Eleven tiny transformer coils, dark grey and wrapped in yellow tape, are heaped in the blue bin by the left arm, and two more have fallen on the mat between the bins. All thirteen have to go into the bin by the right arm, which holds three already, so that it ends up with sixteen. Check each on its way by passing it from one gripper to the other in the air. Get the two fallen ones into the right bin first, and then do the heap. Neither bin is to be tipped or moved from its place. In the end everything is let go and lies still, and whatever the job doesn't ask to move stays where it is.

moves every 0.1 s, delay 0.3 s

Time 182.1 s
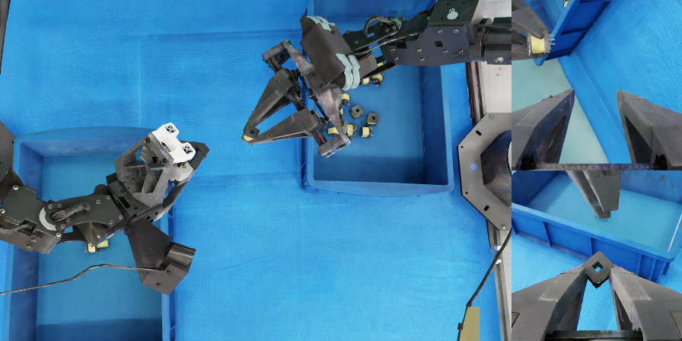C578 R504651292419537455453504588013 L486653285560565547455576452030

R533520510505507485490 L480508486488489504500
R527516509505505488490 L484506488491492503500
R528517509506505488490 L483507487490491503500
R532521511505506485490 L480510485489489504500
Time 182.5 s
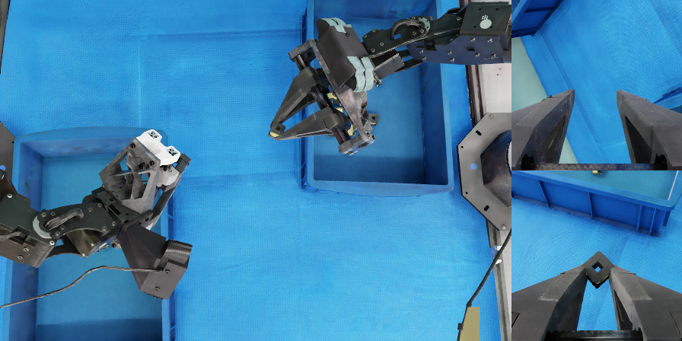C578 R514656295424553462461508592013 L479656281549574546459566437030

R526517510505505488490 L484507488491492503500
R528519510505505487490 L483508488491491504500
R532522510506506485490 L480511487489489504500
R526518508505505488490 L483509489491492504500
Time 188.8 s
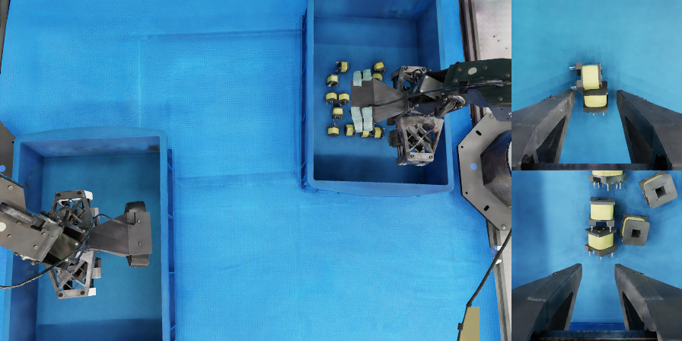C578 R564695307488599500500500600023 L441697258500600500511500401030

R497498501
R499499501
hold
hold
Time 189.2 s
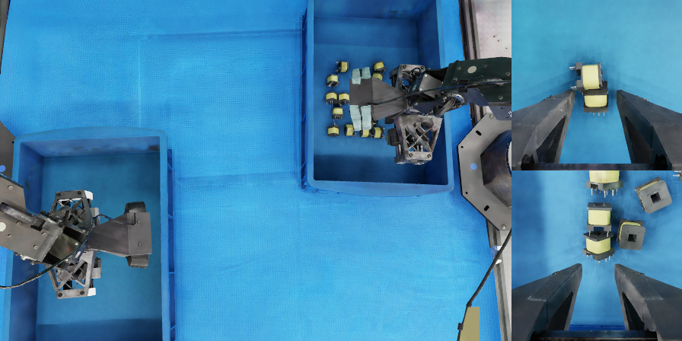C578 R563695308487599500500500600023 L441698258500600500510500400030

hold
L501499500500500500470
L500499500500500500470
L501499500500500500484
L500500500500500500487
L501499500500500500487
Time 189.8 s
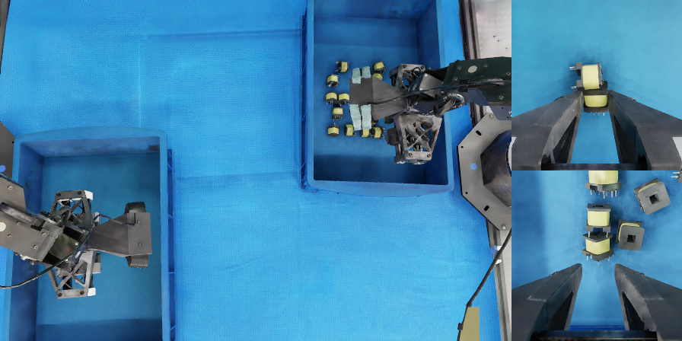C578 R563694308487599500500500600023 L441698258500600500510500400014

L501499500500500500487
R491488499499498505508 L504486502502502498490
R483477497498496510508 L507473503503504497490
R475473495496495514505 L514465505508509494490
R473476494495494516500 L519465506511513492490
R471479493495494517500 L522467508514515491490
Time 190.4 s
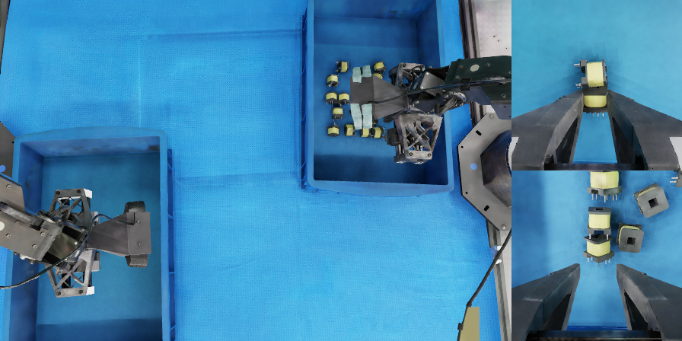C578 R560691308481598499498500600030 L441694260500600502507502400014

R470480494495495517500 L525469509514516491490
R469481494495495517500 L529471510514516490490
R468481494495495517500 L530473511514516490490
R468481494495495517500 L531474511515517490490
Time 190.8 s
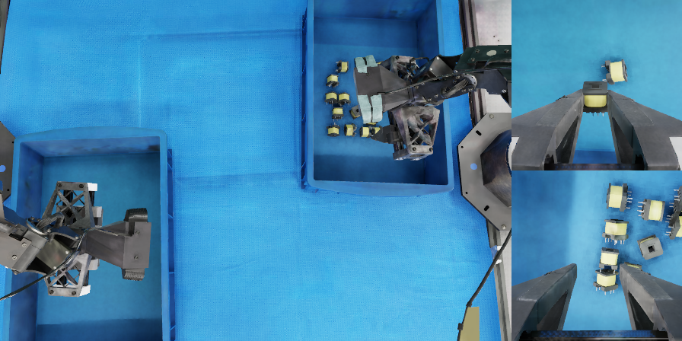C578 R551683305463593491488504599030 L447684264509598517492518402014

R469482493494495517500 L532475512515517490490
R468482494494495517500 L533476511514517490490
R468482494493495517500 L533478512514516491490
R468481494493495517500 L534478512515516491490
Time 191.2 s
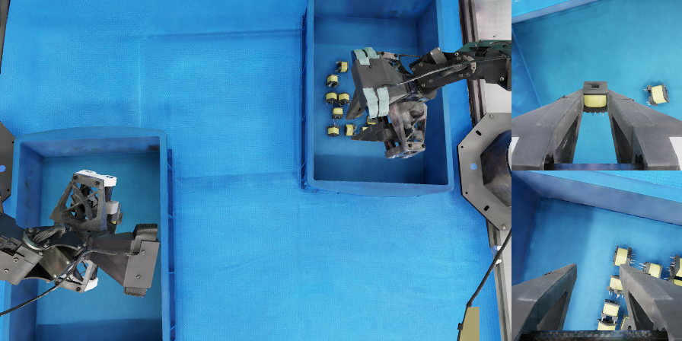C578 R540677303446582483477505597030 L456676270523592531476537410014

R468481493493495517500 L534479514515516491490
R468480493493495517500 L535480515515516490490
R469480493493494517500 L536480515515516490490
R469479493493494517500 L535481514515516491490
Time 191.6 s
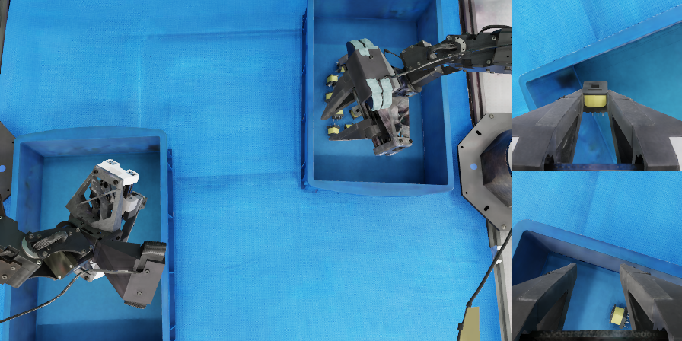C578 R530671301432569473468505595030 L466670275538583541463554425014

R469478492493494517500 L535482515515516491490
R470477493493494518500 L534482515515515491490
R470476493493493518500 L533482516515516491490
R471475493493493518500 L531482515515516492490
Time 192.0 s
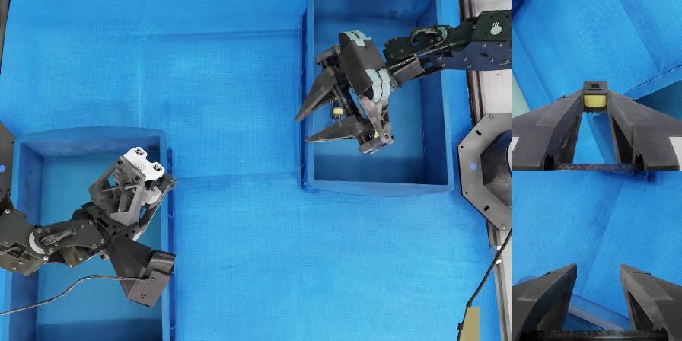C578 R519664298423552464459504591030 L478664280555570546456571444014

R474475494494493517500 L529483515514515492490
R482481495495496512500 L520489509510510495490
R482473495496497508500 L524480511506506497490
R479463493497497506500 L531468514504504498490
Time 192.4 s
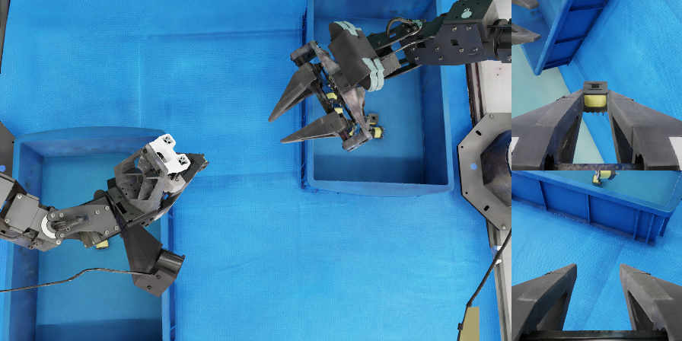C578 R510657296418534454451500587030 L489657286570556545456583467014

R484470492498497505500 L526472512501502497490
R492482492500498504500 L514483506499500497490
R498490495 L506492499
R499491495 L504494496
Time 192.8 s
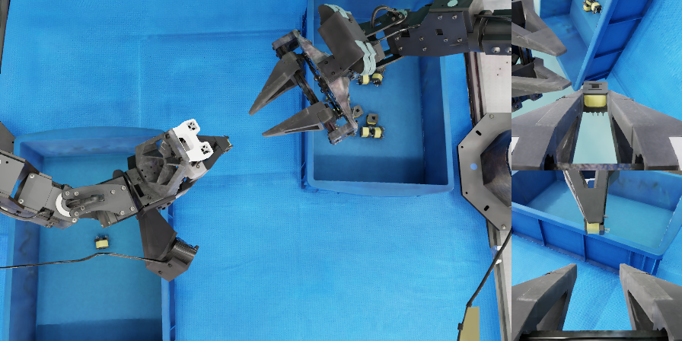C578 R504649296417527451449500586030 L497650291573551545455586475014

R500491495 L504494496
R499490495 L504494496
R500493496 L504495496
R499496497 L502497497
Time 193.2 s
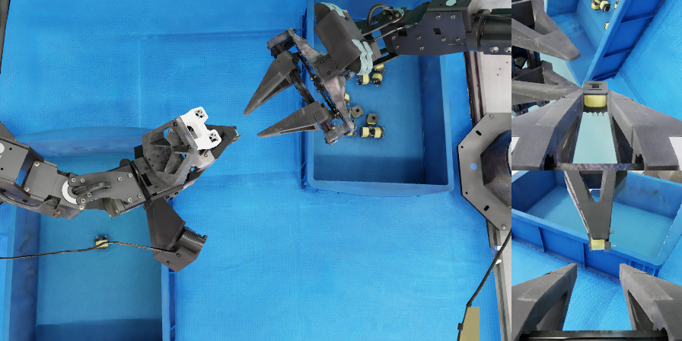C578 R503649295417527451449499586030 L497650292573551544455586475014

R500498499 L501498498
hold
hold
hold
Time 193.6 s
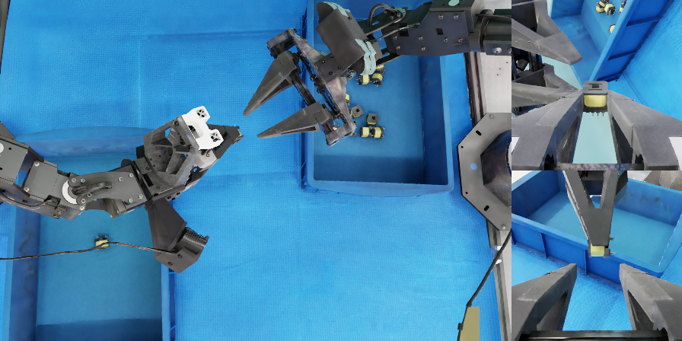C578 R503647294417525451449499586030 L498648291574551544456586475014

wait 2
R495502497
R491503494
R489504494
R492506496
R493507499
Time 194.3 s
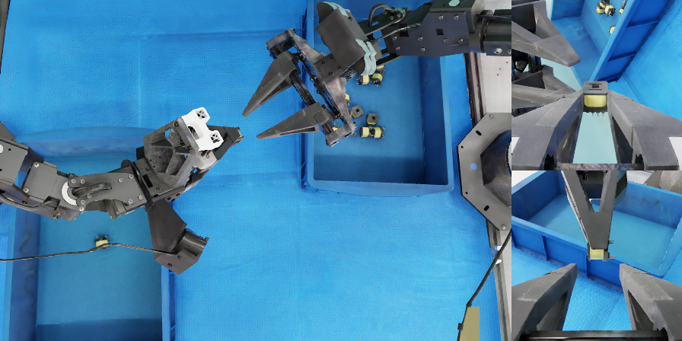C578 R502646293417524450449498586030 L498648291574551544456586475014

R493507498
R492507497
R491507497
R491508497
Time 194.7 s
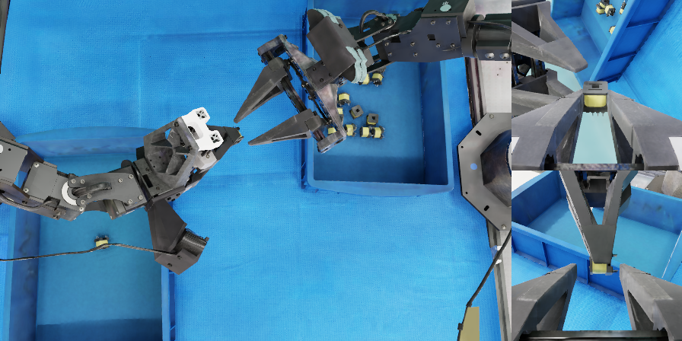C578 R499647291417524450449498586030 L498648291574551544456586475014

R494506499
R497506499
R498505501
R498505501
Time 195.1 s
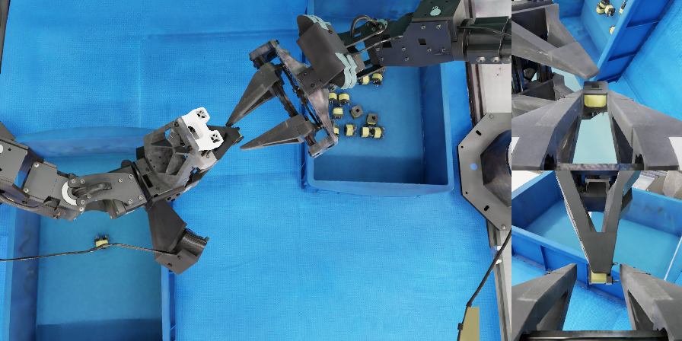C578 R497647290417524450448499586030 L498648291574551544456586475014

R499506501
R500504500
hold
hold
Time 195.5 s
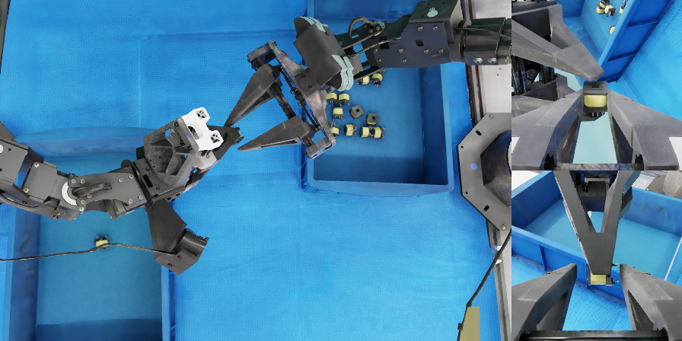C578 R497648290417525450449499586030 L498648291574551544456586475014

R500502501500500499469
R500501500500500499469
R500500500500500500483
R500500500500500500486
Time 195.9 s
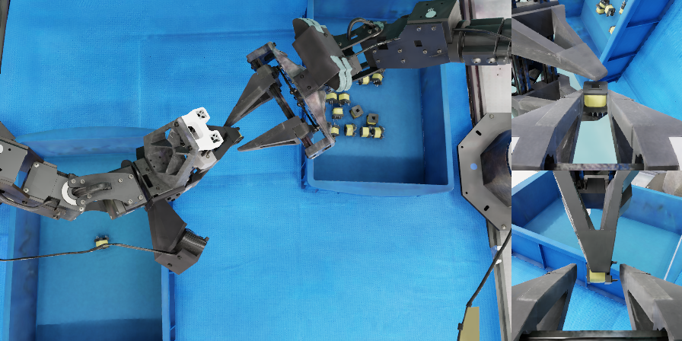C578 R497648290417525451449499586016 L498648291574551544456586475014

R500500499500500500486
R500500500500500500486
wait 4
L500501499500500500517
L500500499500500500517
L500500500500500500513
hold
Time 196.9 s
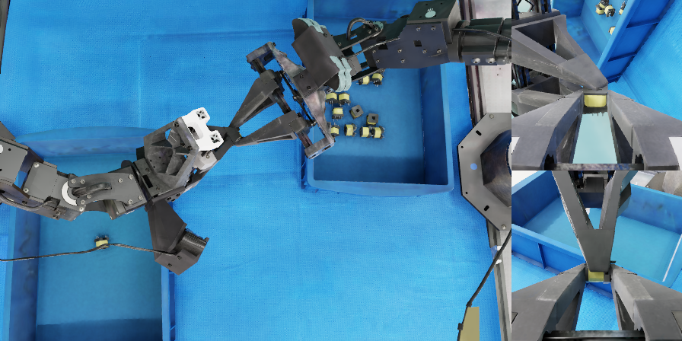C578 R497648290417525451449499586015 L498648291574551544456586474016

hold
hold
hold
L489501493499501503500
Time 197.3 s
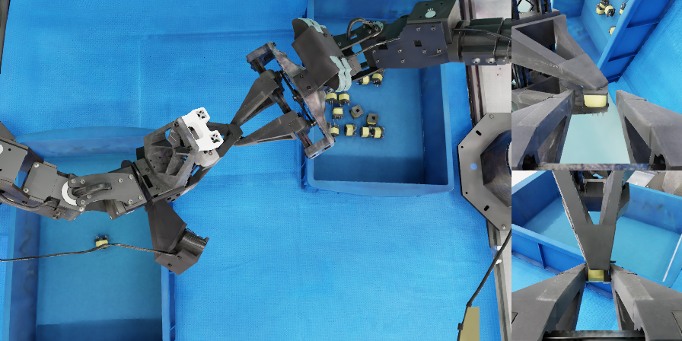C578 R497648290417525451449499586015 L498648291574551544456586474029

L477502486497502508500
R513505506501502493490 L471505483496504511500
R526508513503505487490 L470510484495504512500
R526507514504505489490 L477510490496503510500
R529511517505506488490 L478512490496503510500
R533517517504507485490 L477514489495503512500
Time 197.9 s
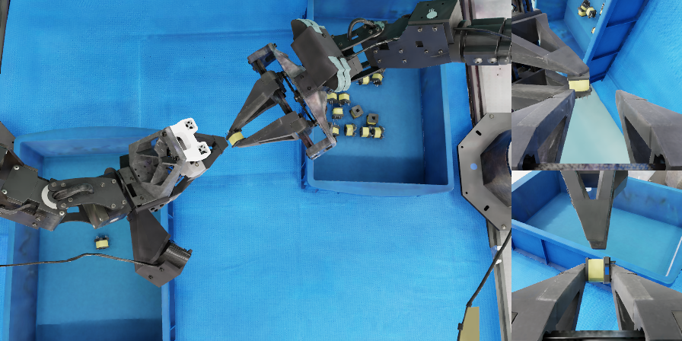C578 R500650291418531452450502586015 L491649286570560539447580473029

R529515515504506488490 L480512490497503510500
R529517516504506488490 L479513490496503510500
R533520516504507485490 L477515489496504512500
R528517515504506487490 L481513491497504510500
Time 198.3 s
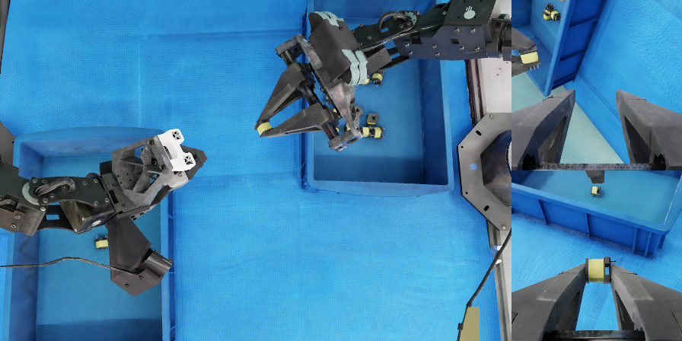C578 R509653296421545459456505590015 L485653282563570534437572471029

R529518515505506487490 L480515490496503510500
R533522516505507485490 L477516489496504512500
R528518514504506487490 L480514491496504510500
R529520515505506487490 L479516491496503510500
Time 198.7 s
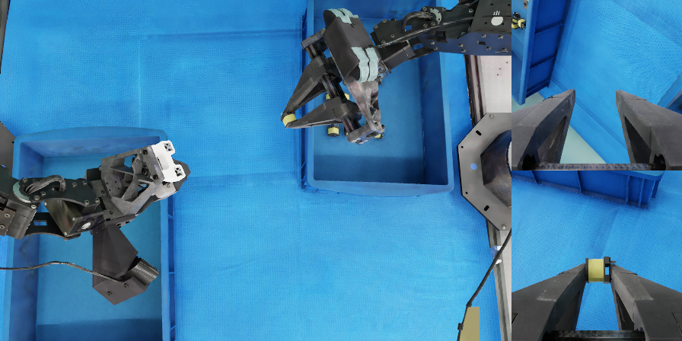C578 R518658300426558466463507593015 L479656279556578528428563470029

R533523517505507485490 L477518489496504512500
R528520514504506487490 L481515490497504510500
R528520515504506487490 L480516490496504511500
R532524516505506485490 L478517489496504512500
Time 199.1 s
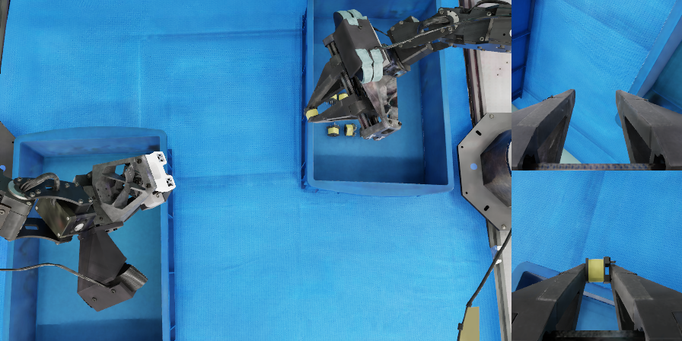C578 R527664304435571474471508595015 L473661275547586522420552471029

R527520514504506487490 L480516492497503511500
R528521514504506486490 L480517491496504511500
R532523515505507485490 L477520489496505513500
R528521513504505487490 L480518492497503511500
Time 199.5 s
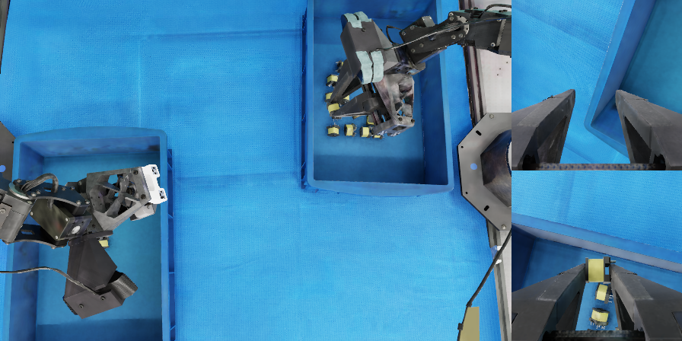C578 R537671309446583482480508598015 L466665271537592516413540472029

R529522514504505487490 L480520491497503511500
R532526515504507485490 L477523489496504513500
R528523512504506487490 L480520491497504512500
R528525512504505486490 L479520491497504512500
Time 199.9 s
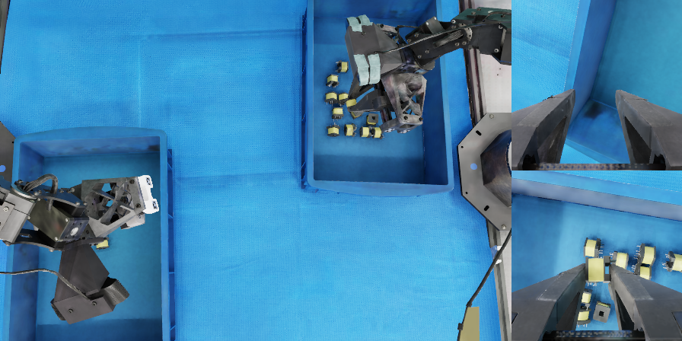C578 R544676313457590488486506599015 L462669269528595511408530473029

R531528514504506484490 L477522490496505513500
R527525511503505486490 L479521492497504512500
R525527510503504488490 L480520493497503512500
R523529509503503490490 L481521493497503512500
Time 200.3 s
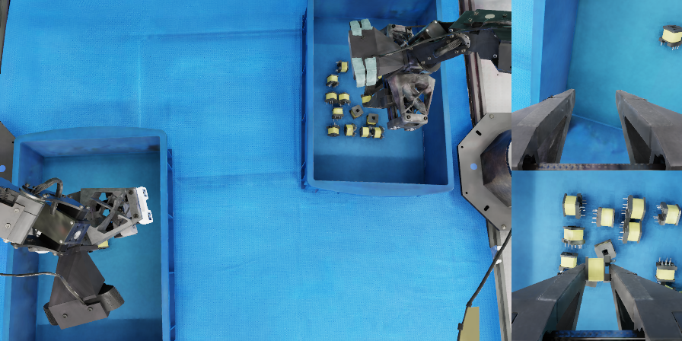C578 R554684318473596496495503600015 L455674265515599504404516477029

R522529509502504491490 L482519493497503511500
R517522507502503493490 L484516496498503509500
R512517504501502496490 L485517496499502506500
R509515502 L486518497500501504500
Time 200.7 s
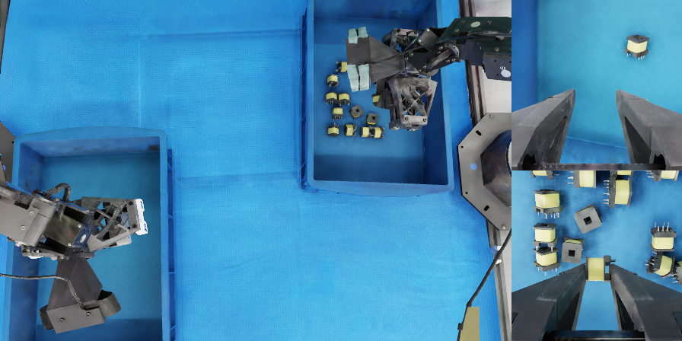C578 R559691320483598499499500600015 L451679262506600501402506479029

R507514501 L487517496500501503500
R506512501 L488516497500501503500
R507511500 L489514497500500503500
R507510499 L489513498
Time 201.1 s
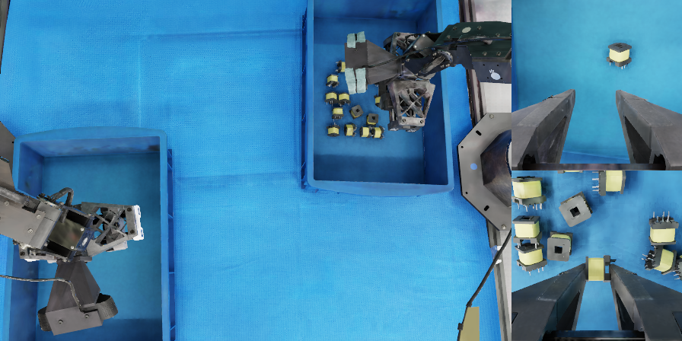C578 R561695321485599500501500600015 L449682261503600500402503481029

R506510500 L489513498
R506510500 L489514498
R506509500 L490512498
R507507499 L491509499500501503500
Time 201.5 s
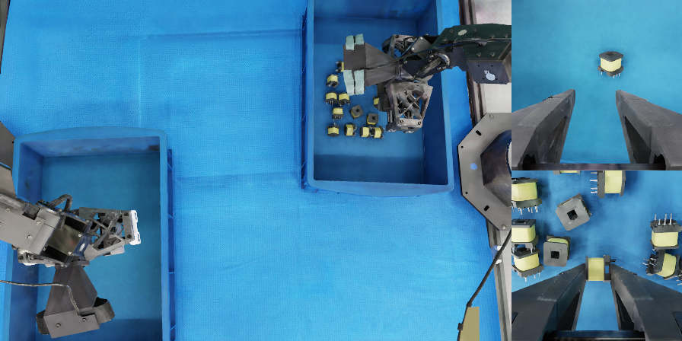C578 R561697321485599500501500600015 L447685260502600500402502481029

R507506499 L493507501
R507505499 L493507501
R507505499 L493506501
R506505500 L494506501
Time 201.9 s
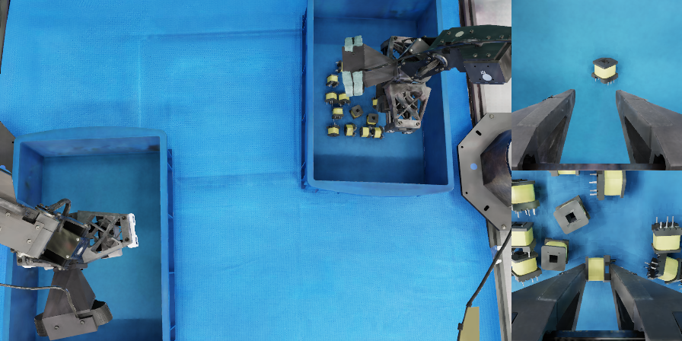C578 R561698321485599501501500600015 L446686259502600500402502481029

R505504500 L495505501
R503502500 L497503501
R502501500 L498501500
hold
